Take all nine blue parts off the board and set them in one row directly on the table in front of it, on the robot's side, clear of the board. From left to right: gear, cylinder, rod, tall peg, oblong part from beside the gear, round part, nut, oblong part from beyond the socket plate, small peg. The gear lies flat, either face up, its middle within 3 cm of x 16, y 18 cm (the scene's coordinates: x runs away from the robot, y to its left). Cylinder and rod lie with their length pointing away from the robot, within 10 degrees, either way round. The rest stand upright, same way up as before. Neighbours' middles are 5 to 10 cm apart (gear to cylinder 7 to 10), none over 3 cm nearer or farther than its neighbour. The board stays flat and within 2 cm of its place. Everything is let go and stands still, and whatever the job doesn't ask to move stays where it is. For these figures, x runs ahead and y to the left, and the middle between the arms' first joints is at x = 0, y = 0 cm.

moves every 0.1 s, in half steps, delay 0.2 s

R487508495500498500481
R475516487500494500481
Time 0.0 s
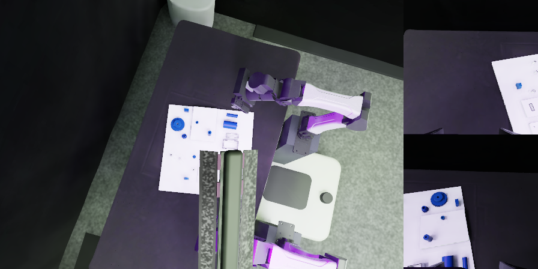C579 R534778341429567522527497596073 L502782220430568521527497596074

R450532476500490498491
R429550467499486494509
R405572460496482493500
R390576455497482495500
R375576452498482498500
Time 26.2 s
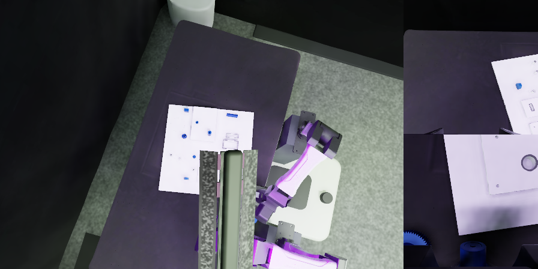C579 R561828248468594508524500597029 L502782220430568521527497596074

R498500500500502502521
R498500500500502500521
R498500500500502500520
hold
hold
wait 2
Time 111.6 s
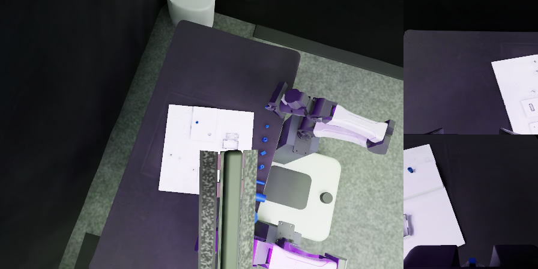C579 R575808342437568538551499586006 L502782220430568521527497596074

R508578492
R494540499503496505495
R490522502504498507495
R490514502504498507495
R494516501
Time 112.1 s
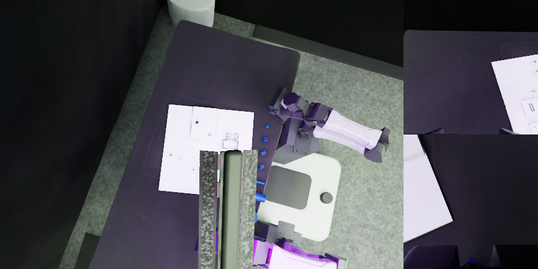C579 R579823341441573536550498586006 L502782220430568521527497596074

R498520498
R502520498
R502518498
R502516498
R502516500
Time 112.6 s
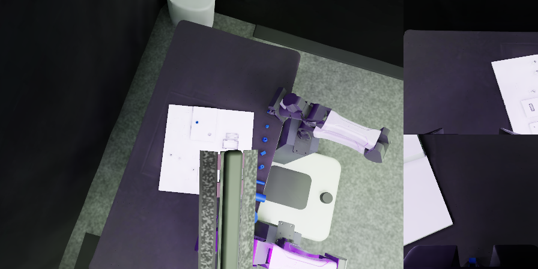C579 R578825341440571536550499587006 L502782220430568521527497596074

R502516498
R503514497
R503514497
R503512497
R503512497
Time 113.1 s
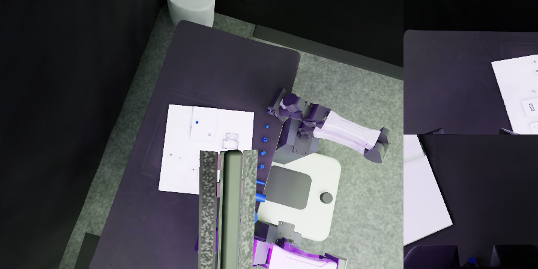C579 R578825341440571536550499587006 L502782220430568521527497596074

R503512497
R503512497
R503512497
R503512497
R503512497
R502508498
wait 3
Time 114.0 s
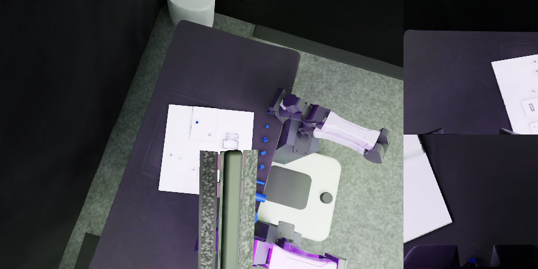C579 R578827341440571536550499587006 L502782220430568521527497596074

R500500500500500500521
R500500500500500500521
R500500500500500500519
hold
hold
hold
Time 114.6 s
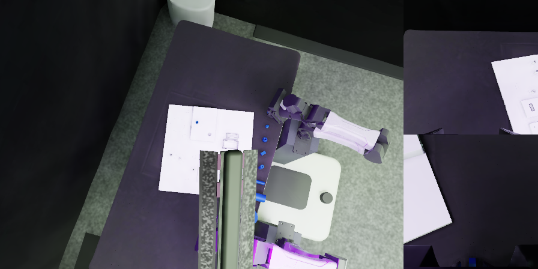C579 R578827341439571536550499587026 L502782220430568521527497596074

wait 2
R500484500
R500466500
R500432500
R500402500
R465394491500488500500
R434406480499474496500
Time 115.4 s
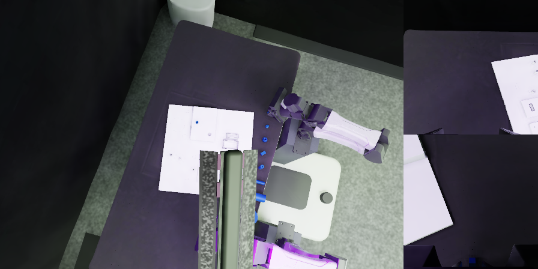C579 R577819341438570537550499587026 L502782220430568521527497596074

R395446468496464493507
R370470467499462494507
R348478470501466504505
R332472474503470512500
R319464477504476520500
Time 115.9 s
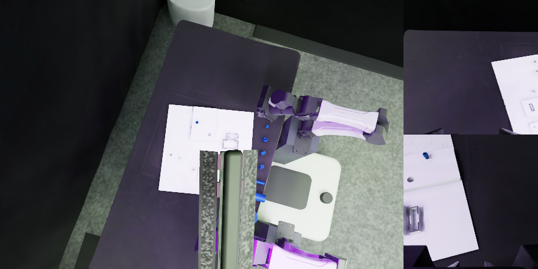C579 R561811336438575521530498595033 L502782220430568521527497596074

R311458478505480521500
R313466478505482521500
R321476478502486518500
R344490481502490516500
R366500485503492512500
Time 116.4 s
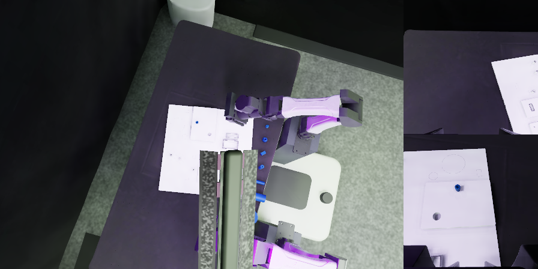C579 R526811330434574510513498599033 L502782220430568521527497596074

R399506490502494510500
R421510495502496508500
R451502499501498506500
R467494499
R477488497
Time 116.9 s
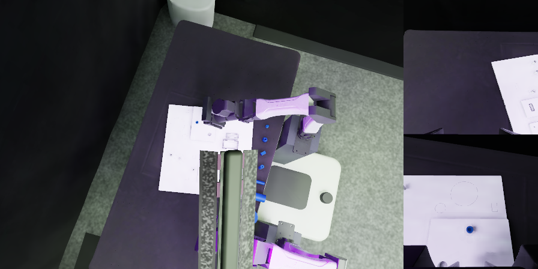C579 R509815328431572508509498600033 L502782220430568521527497596074

R481486498
R481488498
R483490498
R483490498
R483490498
R483490498
R483490498
R487492497
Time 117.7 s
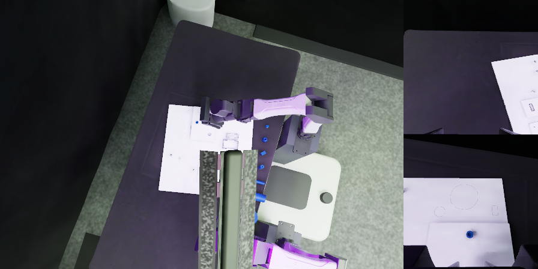C579 R507815328431572508509498600033 L502782220430568521527497596074

R493498497
hold
hold
hold
hold
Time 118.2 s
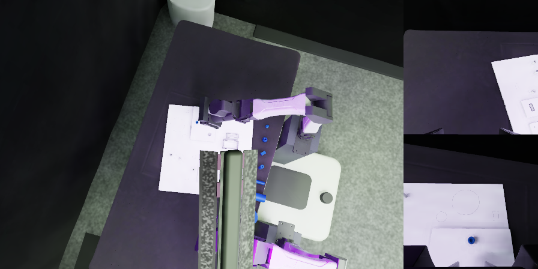C579 R506814327430571507509498600033 L502782220430568521527497596074

hold
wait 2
R488512501
R474524502
R476522501
R476522501
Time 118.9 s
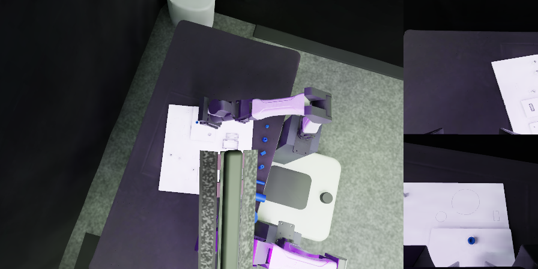C579 R505815328430571507509498600033 L502782220430568521527497596074

R476516501
R471512500
R473512500
R480510500
R482508500
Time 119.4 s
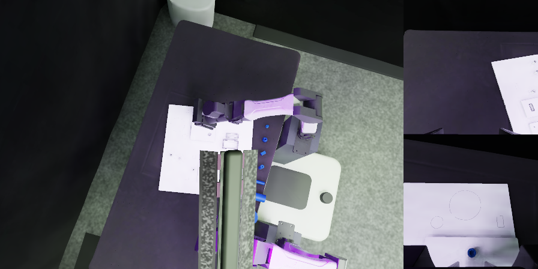C579 R500821328431572507508498600033 L502782220430568521527497596074

R482508502
R484508502
R484510502
R488506501
R492502500
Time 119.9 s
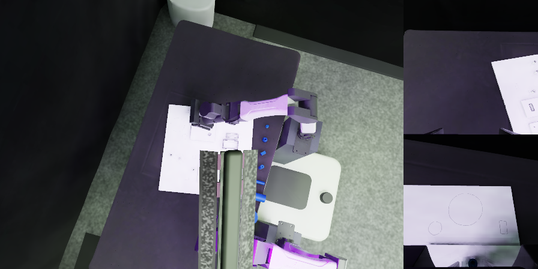C579 R498823328431572507508498600033 L502782220430568521527497596074

R494498501
R496500501
hold
R498500500498500502467
R498500500498500502467
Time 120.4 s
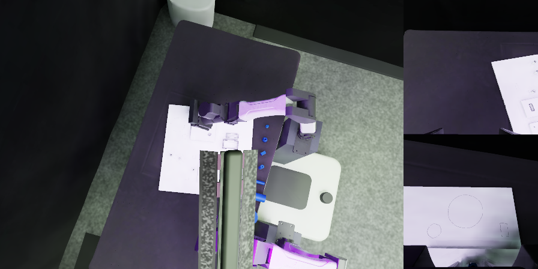C579 R497823328430571507508498600033 L502782220430568521527497596074

R498500500500500502481
R500502502500502500492
R500502502500502500492
R500502500500500500492
R500486500
R500470500
R500442500
R500416500
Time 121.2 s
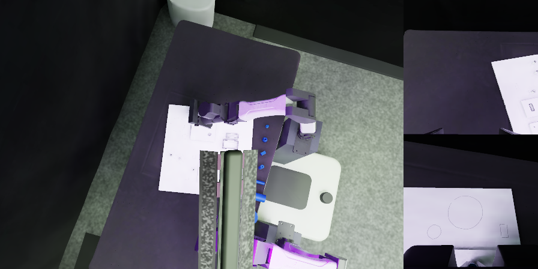C579 R496823328430571507508498600009 L502782220430568521527497596074

R531394510499504504492
R564380521499508506492
R612400535498512502492
R647438543500516498492
R671490552497522488492
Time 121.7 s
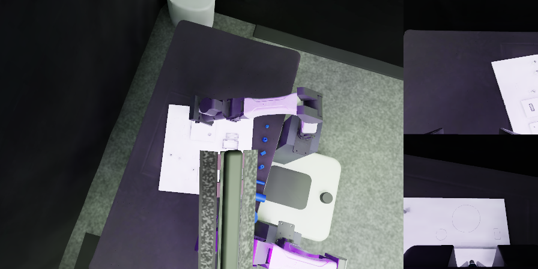C579 R500804329427567508509498600009 L502782220430568521527497596074

R678520553497524484492
R670524548497526486492
R666516547496526491492
R662508546496530493492
R662510546496534493492
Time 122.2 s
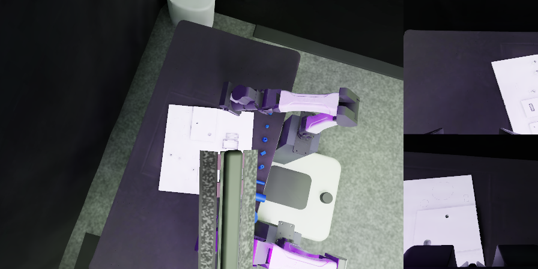C579 R528801339430569518523498597009 L502782220430568521527497596074

R663518542496538493492
R666528537493542489492
R659540532493544487492
R649548526491546488492
R633568520491546488492
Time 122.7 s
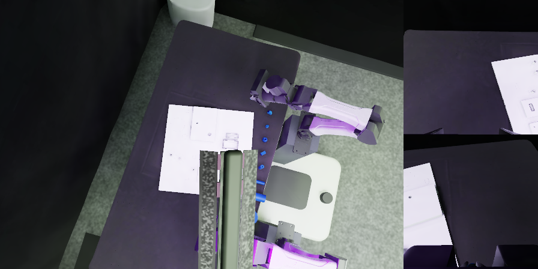C579 R560799352436567538550498587009 L502782220430568521527497596074

R624582515489546488492
R592600506490534490492
R562610501490522492492
R531598493493510495492
R510574498
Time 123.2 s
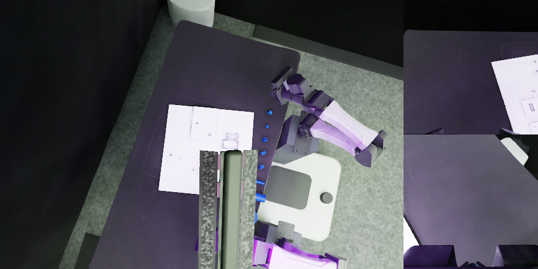C579 R580813357452571551572498570009 L502782220430568521527497596074

R499540506503502505492
R496522509506504507492
R497516507505502505492
R501520504
R504522501
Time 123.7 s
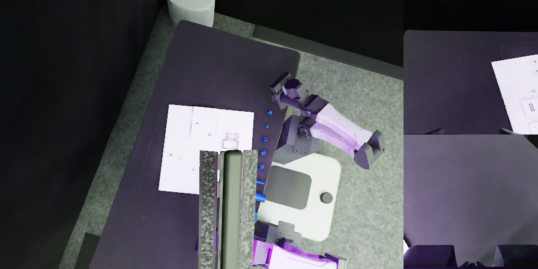C579 R581822356453572551572498569009 L502782220430568521527497596074

R506524499
R505522497
R505522497
R505520497
R507520496
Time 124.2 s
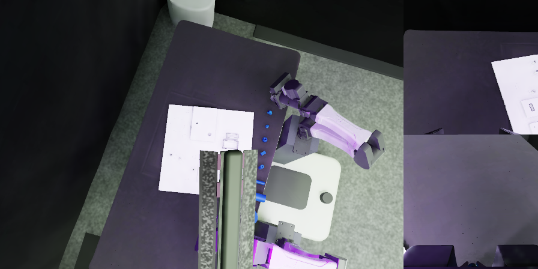C579 R581823357452571551572498569009 L502782220430568521527497596074

R507516496
R507516496
R507518494
R507516496
R509516496
R509516494
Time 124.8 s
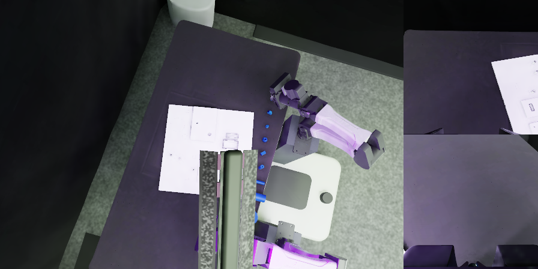C579 R581823357452571552572498569009 L502782220430568521527497596074

R509516494
R509518494
R509518494
R509518494
R509518494
R509518494
R509518494
R509518494
R509518494
R509518494
R509518494
R509518494
R509518494
R509518494
R509518494
R509516494
R505510497
R505510497
R505510497
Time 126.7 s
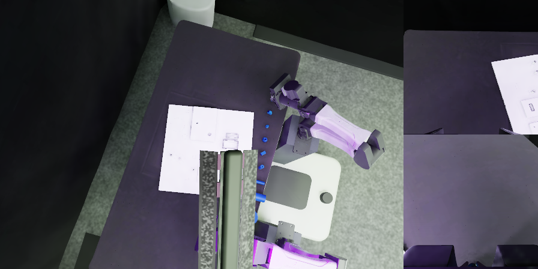C579 R581825356452571551572498569009 L502782220430568521527497596074

R505510497
R505512497
R505512497
R505512497
R505512497
R505510497
R505510497
R505510497
R505512497
R505510497
R505510497
R504506499
R504506499
R504506499
R504506499
R504506499
R503506497
R503506497
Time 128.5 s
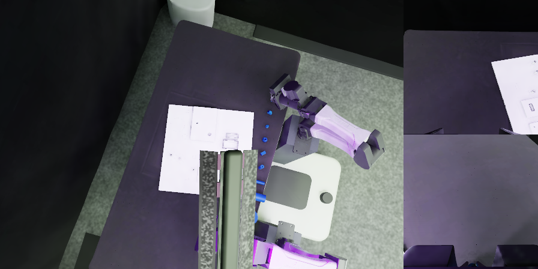C579 R581825356453571551572498569009 L502782220430568521527497596074

R503506497
R503506497
R503506497
R503506497
R503506497
R503506497
R503506497
R503506497
R503506497
R505506497
R505506495
R502502498
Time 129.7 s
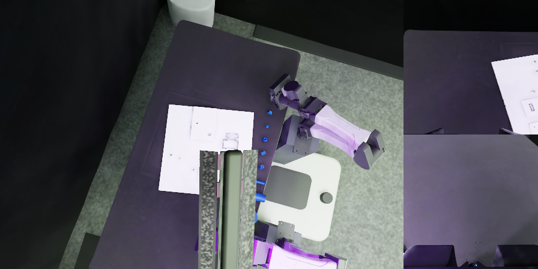C579 R581825357452571552572498569009 L502782220430568521527497596074

R500498500500500500492
R500498500500500500521
R498496500500500500521
R500498498500500500519
hold
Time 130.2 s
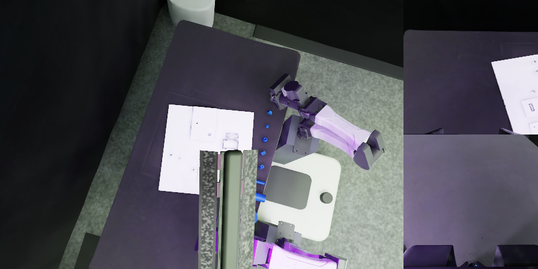C579 R581825357452571552572498569030 L502782220430568521527497596074

hold
hold
hold
hold
R500484500
R502470500
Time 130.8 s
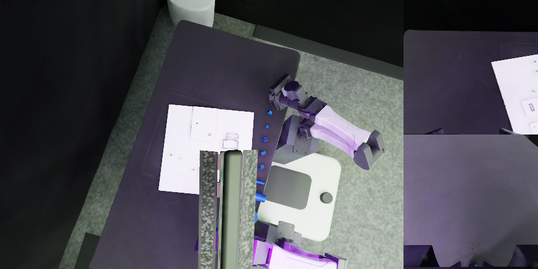C579 R581825357452571552572498569028 L502782220430568521527497596074

R502444502495500495500
R499420504492500492500
R502412500482500484500
R512426487472500474500
R523450474466500469500
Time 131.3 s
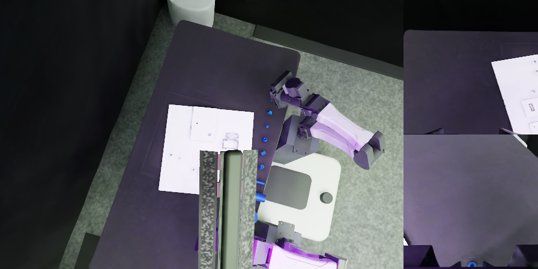C579 R580814357453573550572498569028 L502782220430568521527497596074

R531462466466500469500
R530482467474500477500
R521490475484500485500
R515498484490500492500
R507496492495500495500
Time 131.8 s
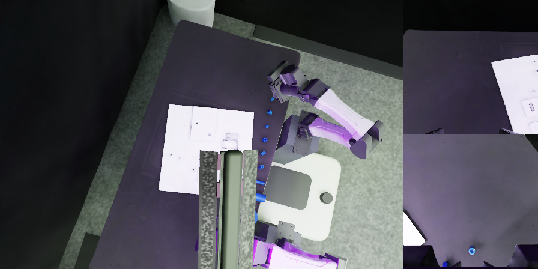C579 R583807355466586537572498569028 L502782220430568521527497596074

R502492500
R497490503
R497488503
R495488505
R495488505
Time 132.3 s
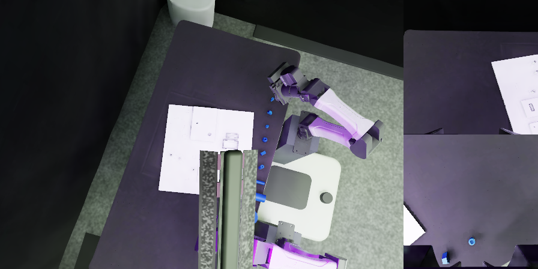C579 R584808353468588535572498570028 L502782220430568521527497596074

R495488505
R495488505
R495488505
R495488505
R495488505
R495488505
R495488505
R495488505
R495488505
R495488505
R497492505
R498496502
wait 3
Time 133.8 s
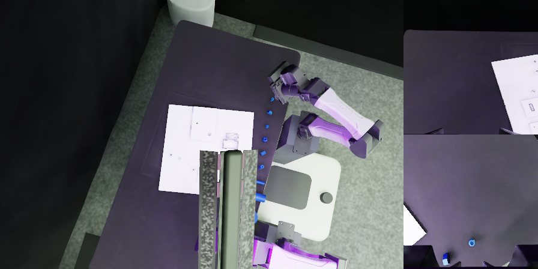C579 R584807354468588535572498570028 L502782220430568521527497596074

hold
hold
hold
hold
hold
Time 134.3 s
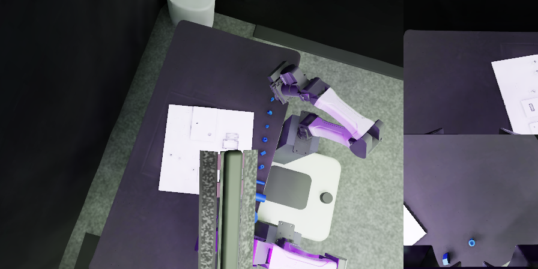C579 R583807354468588535572498569028 L502782220430568521527497596074

hold
hold
hold
hold
hold
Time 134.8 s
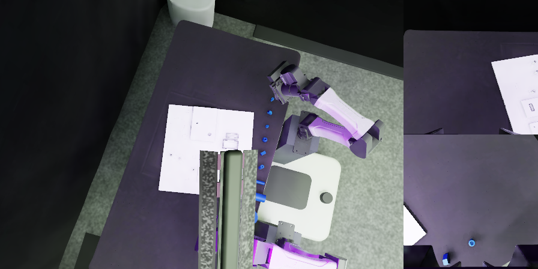C579 R583807354468588536572498569028 L502782220430568521527497596074

done
